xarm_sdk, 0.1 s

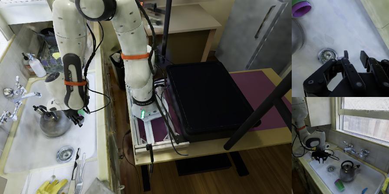R 381 39 230, -3 8 -100, -79 60 7, 33. Camera 81 607 1058, -11 -64 -76, -99 17 0
arm.set_servo_cartesian([380.6, 38.9, 229.6, 175.8, 2.8, -127.5])
arm.set_gripper_position(318)

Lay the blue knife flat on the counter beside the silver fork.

arm.set_servo_cartesian([388.8, -0.5, 221.3, 172.0, 4.4, -133.0])
arm.set_gripper_position(320)
